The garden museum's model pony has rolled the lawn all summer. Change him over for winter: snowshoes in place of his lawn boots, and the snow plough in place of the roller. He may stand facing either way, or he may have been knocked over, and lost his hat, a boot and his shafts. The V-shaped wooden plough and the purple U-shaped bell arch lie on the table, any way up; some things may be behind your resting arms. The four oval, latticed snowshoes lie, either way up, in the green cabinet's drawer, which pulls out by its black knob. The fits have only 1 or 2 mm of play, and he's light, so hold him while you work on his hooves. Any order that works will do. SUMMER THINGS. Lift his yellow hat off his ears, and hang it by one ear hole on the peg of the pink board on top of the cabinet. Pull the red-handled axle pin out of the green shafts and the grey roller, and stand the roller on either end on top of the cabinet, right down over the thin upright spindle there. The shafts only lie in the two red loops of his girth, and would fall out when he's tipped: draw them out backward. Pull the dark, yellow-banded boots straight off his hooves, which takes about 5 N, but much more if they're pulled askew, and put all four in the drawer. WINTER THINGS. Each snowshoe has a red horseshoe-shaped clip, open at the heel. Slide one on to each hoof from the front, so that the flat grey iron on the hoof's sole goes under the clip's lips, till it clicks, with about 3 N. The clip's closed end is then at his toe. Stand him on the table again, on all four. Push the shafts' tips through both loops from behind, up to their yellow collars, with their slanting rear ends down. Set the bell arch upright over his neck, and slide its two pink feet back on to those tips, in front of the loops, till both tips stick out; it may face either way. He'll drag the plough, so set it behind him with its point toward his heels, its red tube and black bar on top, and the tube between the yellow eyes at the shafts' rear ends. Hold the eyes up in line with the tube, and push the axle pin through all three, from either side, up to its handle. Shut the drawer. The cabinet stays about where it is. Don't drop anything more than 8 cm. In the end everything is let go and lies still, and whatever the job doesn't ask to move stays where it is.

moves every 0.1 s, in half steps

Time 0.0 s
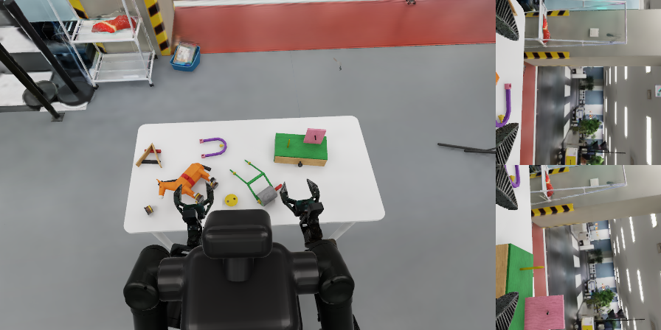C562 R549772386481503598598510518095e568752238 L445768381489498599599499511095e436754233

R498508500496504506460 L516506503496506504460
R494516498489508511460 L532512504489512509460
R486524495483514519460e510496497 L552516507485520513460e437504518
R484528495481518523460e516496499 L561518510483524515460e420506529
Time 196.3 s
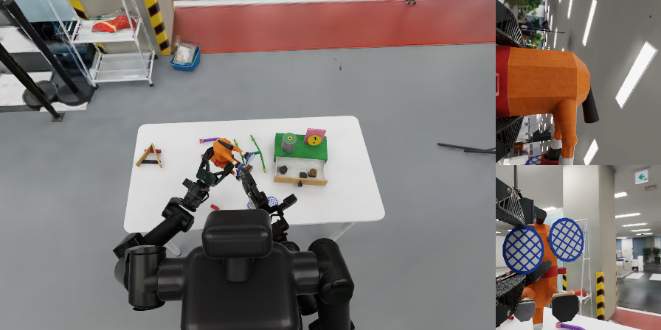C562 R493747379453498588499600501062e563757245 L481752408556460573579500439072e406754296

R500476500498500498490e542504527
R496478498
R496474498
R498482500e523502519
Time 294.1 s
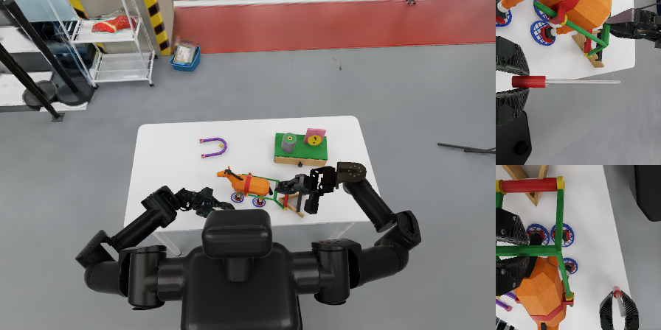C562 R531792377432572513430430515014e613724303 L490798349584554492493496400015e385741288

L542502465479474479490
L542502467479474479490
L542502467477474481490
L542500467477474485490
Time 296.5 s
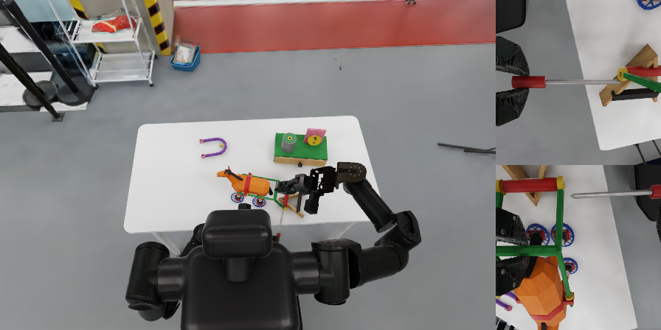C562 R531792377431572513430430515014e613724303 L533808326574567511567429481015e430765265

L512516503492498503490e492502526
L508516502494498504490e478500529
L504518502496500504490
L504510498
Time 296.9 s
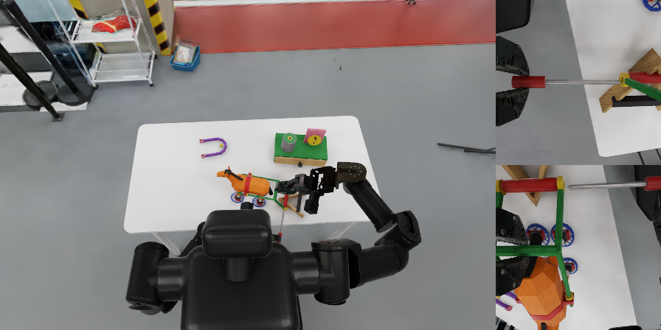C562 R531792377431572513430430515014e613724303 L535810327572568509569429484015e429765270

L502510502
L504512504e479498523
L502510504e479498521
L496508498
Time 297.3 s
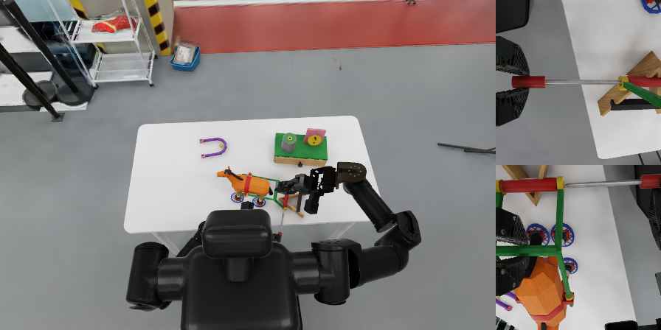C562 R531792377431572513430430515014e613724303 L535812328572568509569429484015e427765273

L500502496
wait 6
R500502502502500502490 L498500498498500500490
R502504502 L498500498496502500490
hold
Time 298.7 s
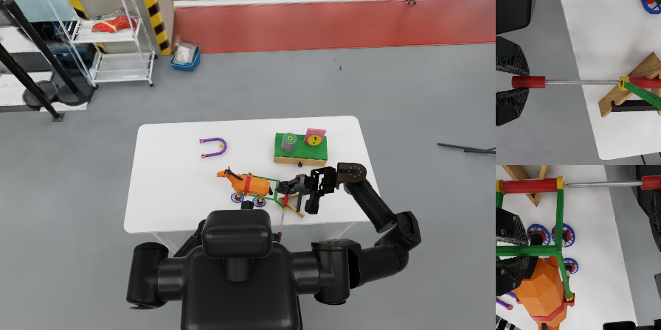C562 R531792377431571514431429515014e613725303 L535812328572569507569429485015e425764275

L503498510
L503498508e489496521
L504498504e485496521
hold
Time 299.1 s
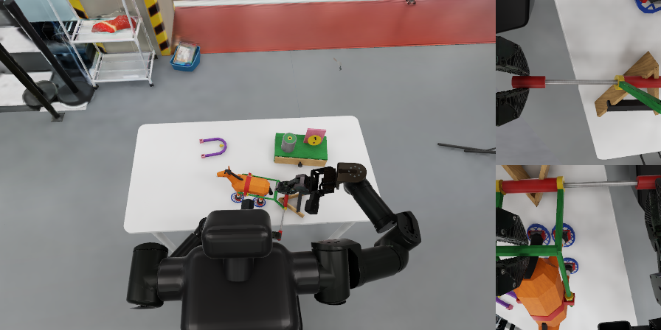C562 R531792377431571514431429515014e613725303 L536812330572569507569429485015e424764278

hold
hold
hold
hold
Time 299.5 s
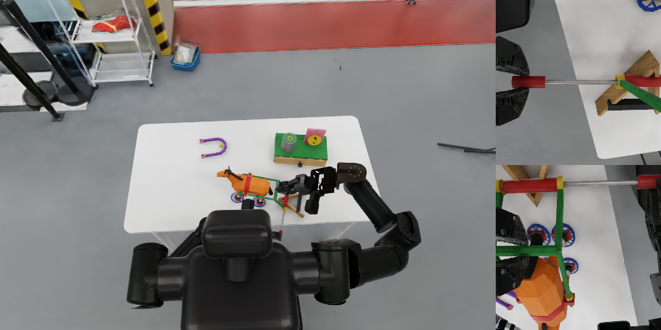C562 R531792377431571514431429515014e613725303 L536812330573568507569429485015e424764279

hold
hold
L500502506
L501502510
L503500512
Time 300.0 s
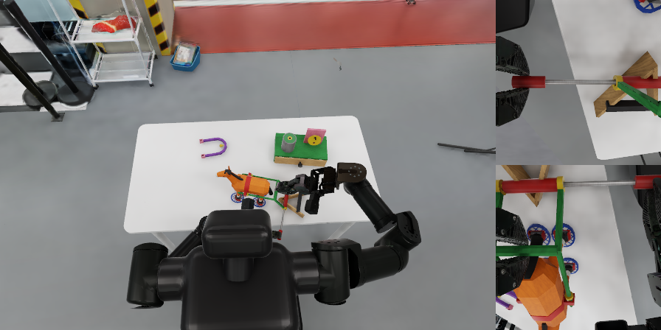C562 R531792377431571514431429515014e613725303 L536812331573569507569429485015e424764280

L503500512500498498490
L504500506e491496513
L502498504e491496511
hold
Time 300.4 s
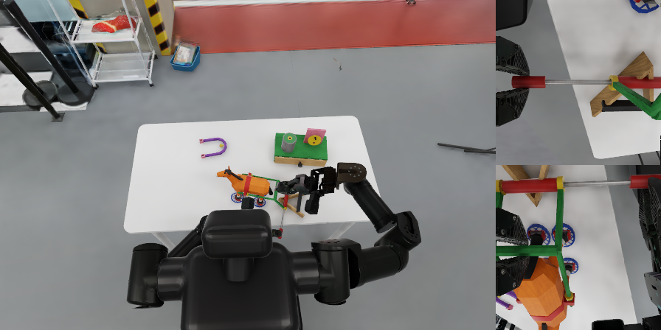C562 R531792377431571514431429515014e613725303 L536812332573568507568428486015e423763282

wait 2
L502500504
L501500510
L505500520
L506500528
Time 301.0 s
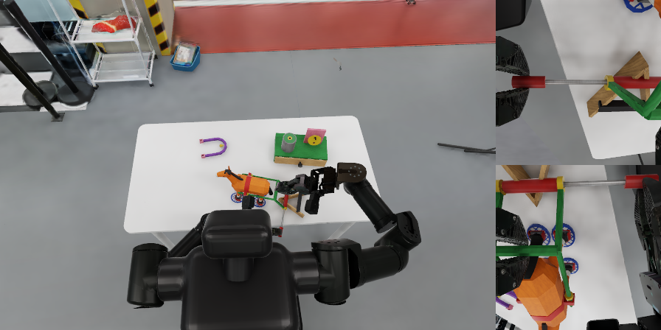C562 R531792377431571514431429515014e613725303 L537812334573568507568428486015e424763284

L508500537e503494542
L509498543e503492548
L509500545
L511500545
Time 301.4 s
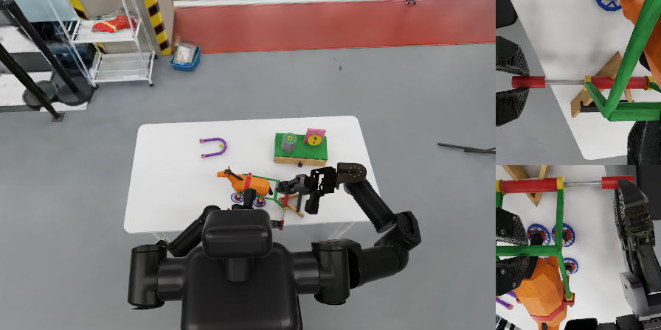C562 R531792377431571514431429515014e613725303 L539812343573568507568428486015e425762292

L510500539
L508500535
L506498528e500488538
L506498526e496486536
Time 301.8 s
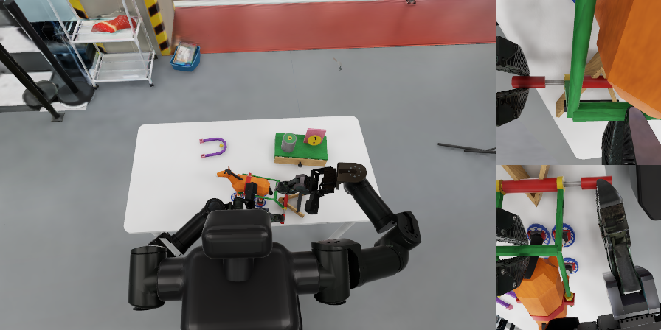C562 R531792377431571514431429515014e613725303 L540812349573568507568428486015e427760298

L505502522
L505500518
L503500514
L503500512
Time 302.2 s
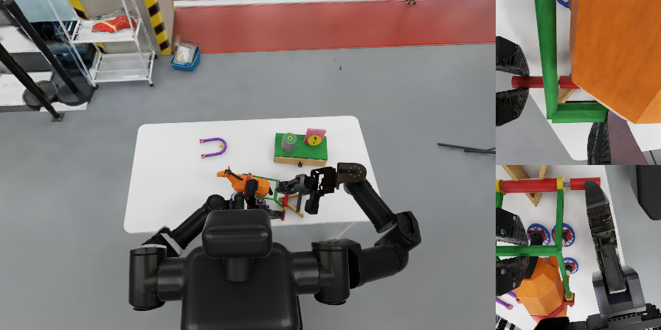C562 R531792377431571514431429515014e613725303 L541812352573568507568428486015e427759302

L505500514e494488524
L503500512e492488526
L501500510
L501500508
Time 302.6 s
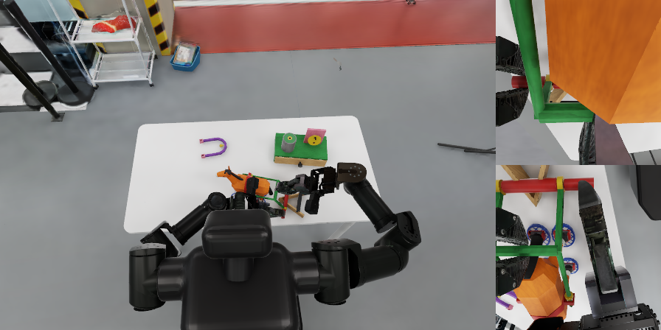C562 R531792377431571514431429515014e613725303 L541812354573568507568428486015e427757305

L502500506
hold
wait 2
L500500502498498500518
L500500502498498500518
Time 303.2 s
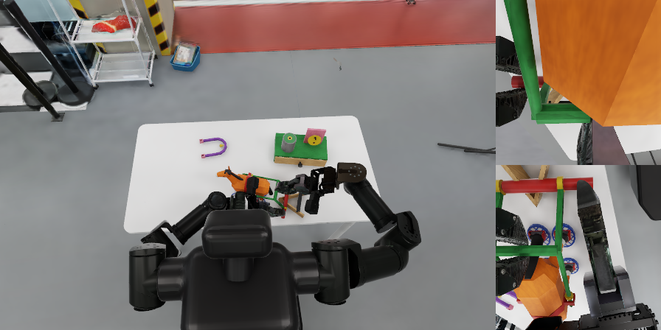C562 R531792377431571514431429515014e613725303 L541812355573568507568428486021e427757306

L500498502500500500516
L502498498500500500507
hold
hold
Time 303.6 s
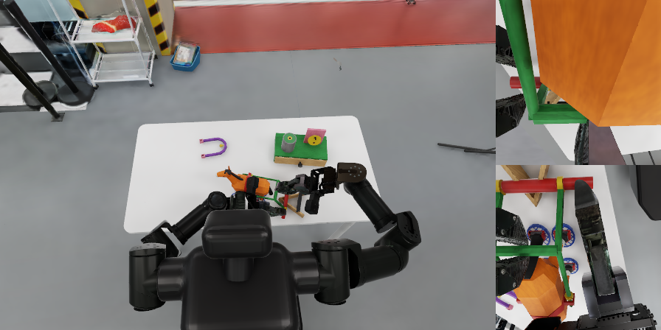C562 R531792377431571514431429515014e613725303 L541812355573568507568428486032e427757306

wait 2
L486486497
L470474494
L460468495502502500500
L462468496
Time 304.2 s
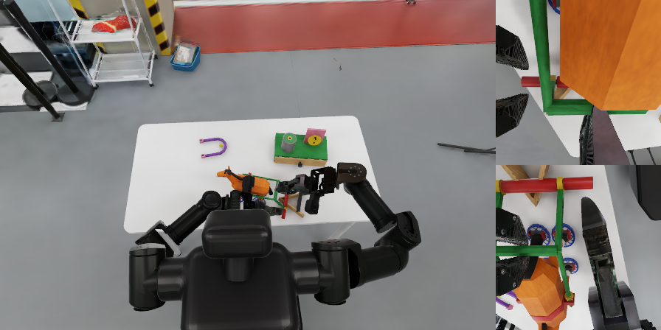C562 R531792377431571514431429514014e613725303 L536807354573568507568428486032e423757304

L478480499
L492494499
hold
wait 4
R496500500 L472500500506498504500
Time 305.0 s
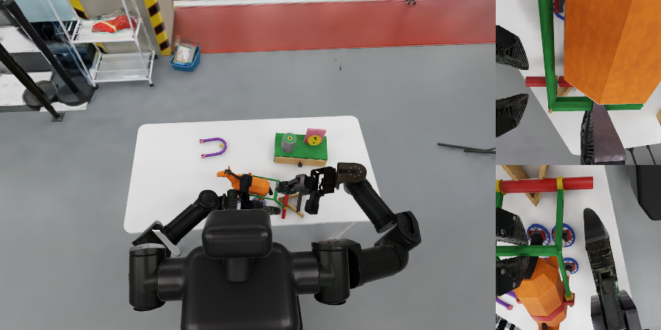C562 R531792377431571514431429515014e613725303 L533805354573568507569429485032e419756303

R494500502 L446500501511498509500
R494500502500500500518 L430502504515498513500
R498500502500500500518 L428498503517498513500
R498500500500500500516 L428496501517496511500
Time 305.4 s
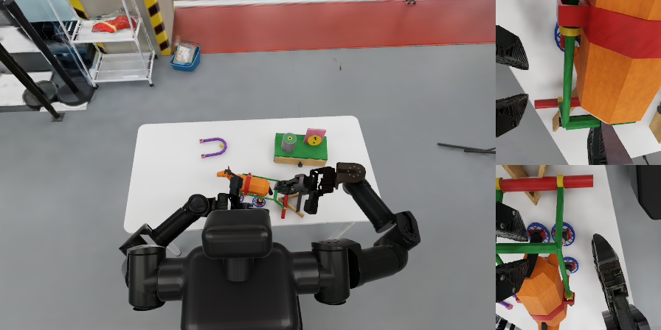C562 R531792377431571514431429515024e613725303 L522805354567573514574436479032e411755299

R500500500500500500507 L428498501515496511500
L428500499515498513500
L426498501517498513500
L450496501511498509500
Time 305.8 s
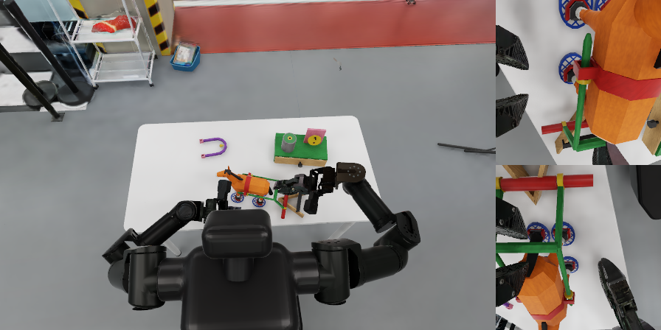C562 R530792377431571514431429515030e613725303 L506806354560576524580446474032e400751293

R512490497 L450496503509498509500
R522478495 L437496508513498511500
R530472496 L423498511517496513500
R518480499 L456496505512498507500
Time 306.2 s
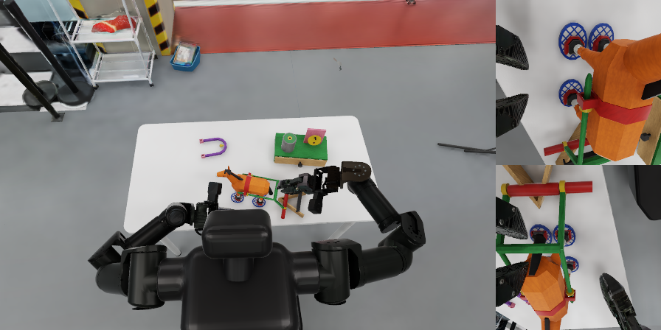C562 R534788376431571514431429515030e615722302 L493805355553578533584455470032e391746288

R520480497 L459492513510498507500
R524474494 L448488529511498509500
R532470496 L435486538513498509500
R516482499 L445482547511498509500
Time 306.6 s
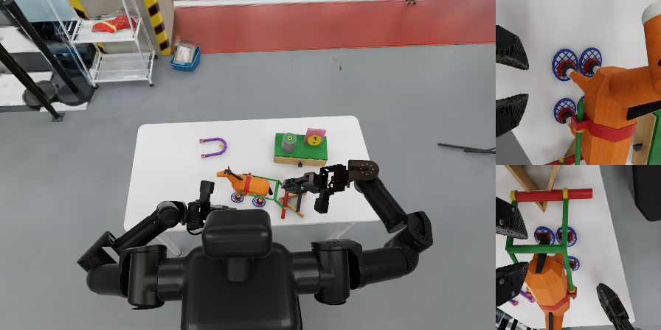C562 R539784375431571514431429515030e618718301 L483803360548579539587463468032e386742287

R506492500 L450480555511498509500e490488507
L452478561512498507500e493490512
L465484544508498504500
L463484544508498506500
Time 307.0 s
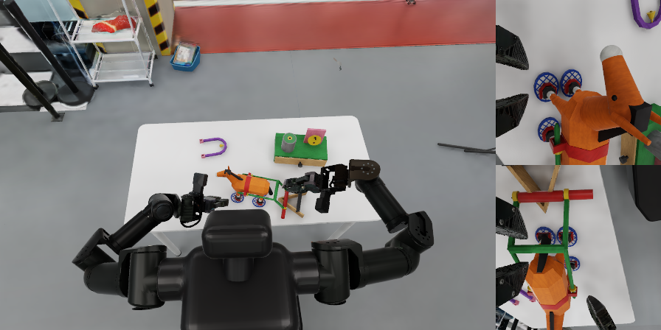C562 R539784375431571514431429515030e618717300 L475800369544578544589469466032e384739289

L459482552508498506500
L450478565510498507500
L465484546508498506500
L463484546508498506500
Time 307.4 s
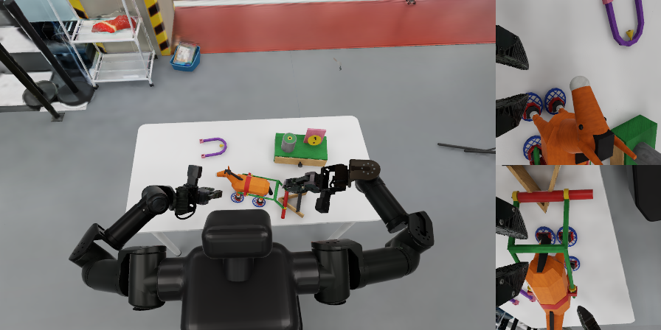C562 R539783375431571514431429515030e618717300 L467797378541578548590474465032e383736292

L459482552508498506500
L448478565511498509500
L465484546508498504500
L465484544508498504500
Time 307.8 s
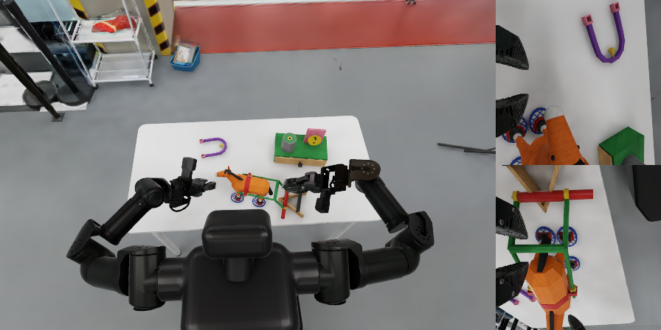C562 R539783375431571514431429515030e618717300 L460793388537576553591480465032e382734295

L461482550508498506500
L450476561509498509500
L465482546508498504500
L463482546508498504500
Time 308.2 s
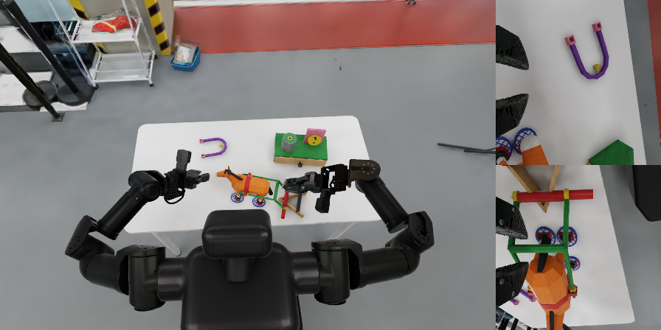C562 R539783375431571514431429515030e618717300 L452790397533575557592486465032e381732297

L459482552508498506500
L450478561509498509500
L467484542506498504500
L471490544506498504500
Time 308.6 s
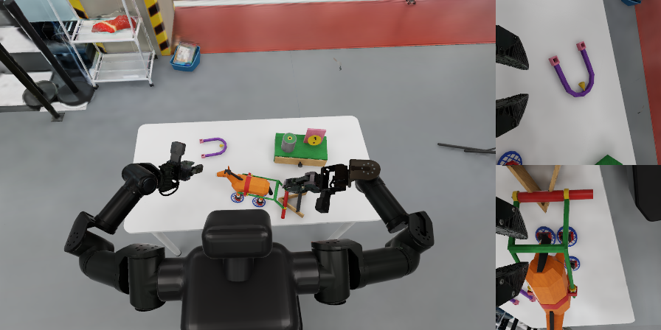C562 R539783375431571514431429515030e618717300 L444787407529573561593492465032e381730301

L470492556508500506500
L471490554508498506500
L497508554506498504500
L520526557506500504500
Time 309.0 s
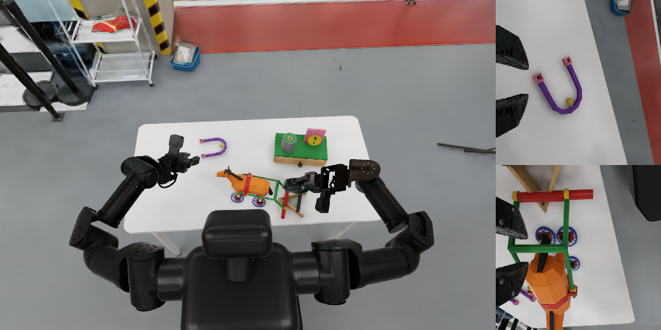C562 R539783375431571514431429515030e618717300 L441787418525571565594498466032e384730306

L526522538
L530526528
L538534532
L558546532e554534531
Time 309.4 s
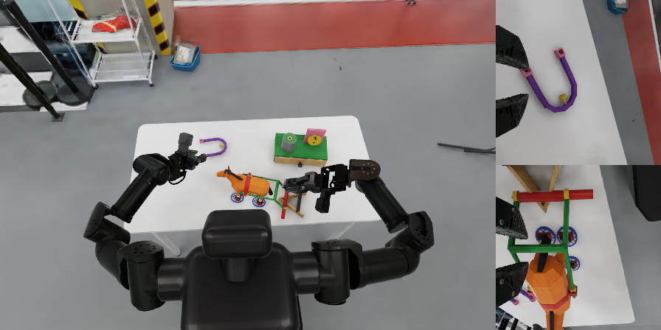C562 R539783375431571514431429515030e618717300 L448793424525571566594499465032e392734311

L539530522e541524521
L539530520
L538538528
L556544530
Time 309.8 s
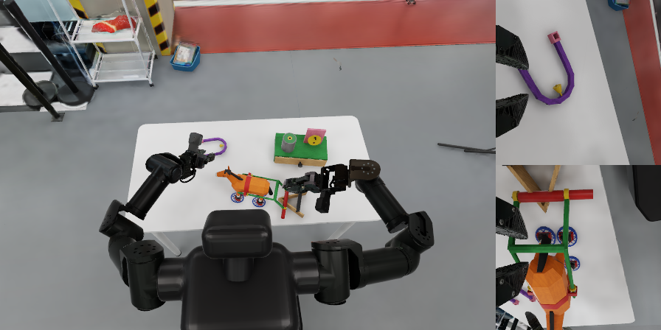C562 R539783375431571514431429515030e618717300 L456800429525571566594499465032e400738316

L539532522
L531526520
L527524522
L531524518
